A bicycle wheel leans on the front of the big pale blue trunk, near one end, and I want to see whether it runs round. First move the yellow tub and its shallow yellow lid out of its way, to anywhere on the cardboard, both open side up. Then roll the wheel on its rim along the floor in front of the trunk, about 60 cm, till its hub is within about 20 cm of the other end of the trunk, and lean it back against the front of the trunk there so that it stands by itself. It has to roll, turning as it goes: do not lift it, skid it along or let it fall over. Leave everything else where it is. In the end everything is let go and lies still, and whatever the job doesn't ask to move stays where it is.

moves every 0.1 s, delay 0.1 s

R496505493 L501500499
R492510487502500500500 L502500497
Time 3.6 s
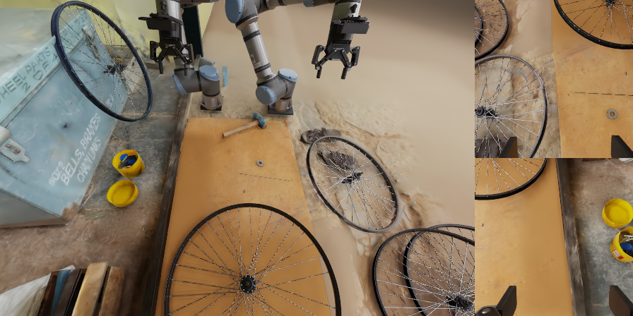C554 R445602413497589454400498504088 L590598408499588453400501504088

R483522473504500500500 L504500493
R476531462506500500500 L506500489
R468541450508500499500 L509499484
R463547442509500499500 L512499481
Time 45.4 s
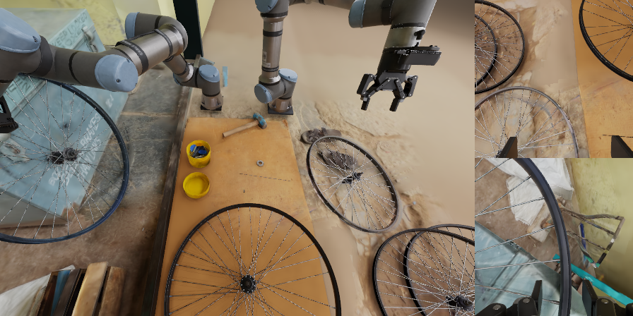C554 R347579312427555459475423442044 L615598366499588453400501504088

R537485512500500500540
R526490508500500500531
R516494505500500500517
R510496503500500500507
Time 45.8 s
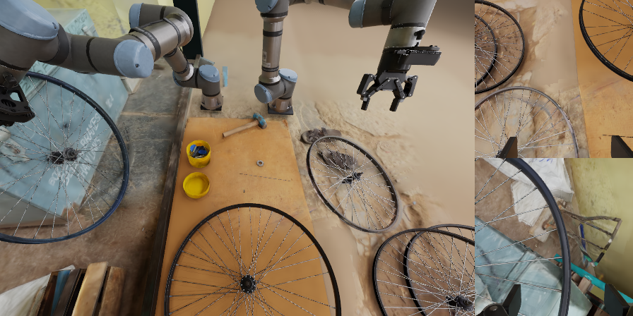C554 R355576314427555459475423441083 L615598366499588453400501504088

R505498501
R503498501
R502499500
hold
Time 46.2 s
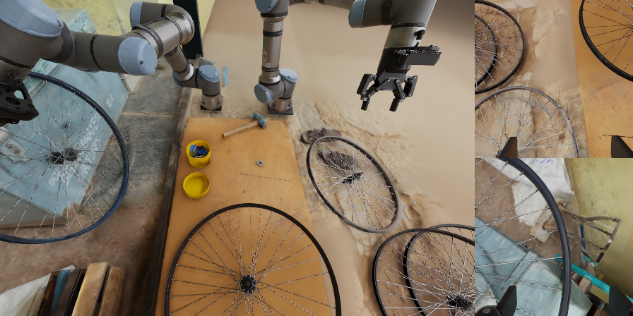C554 R357575315427555459475423441088 L615598366499588453400501504088

hold
hold
hold
hold
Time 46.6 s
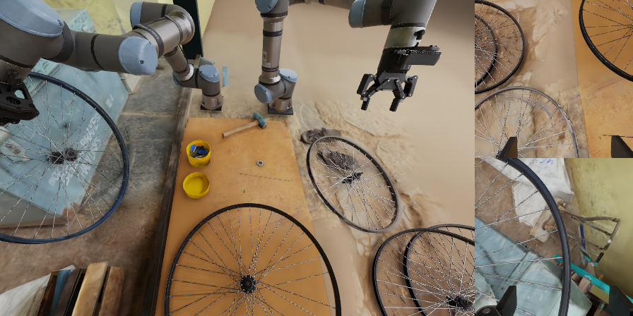C554 R357575315427555459475423441088 L615598366499588453400501504088

hold
hold
hold
hold
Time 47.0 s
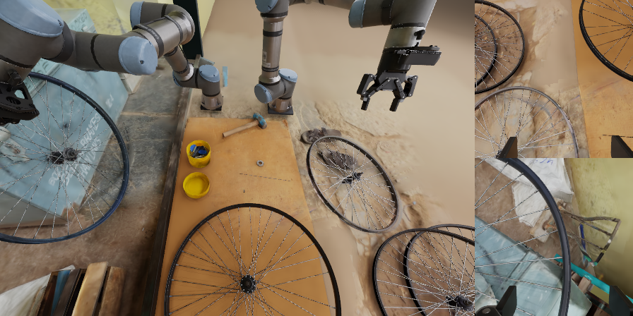C554 R357575315427555459475423441088 L615598366499588453400501504088

hold
hold
hold
hold
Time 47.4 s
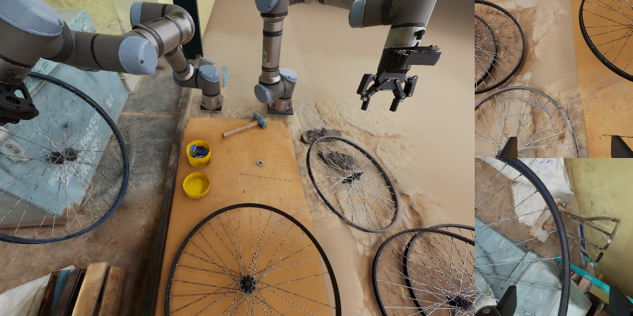C554 R357575315427554459475423442088 L615598366499588453400501504088

done
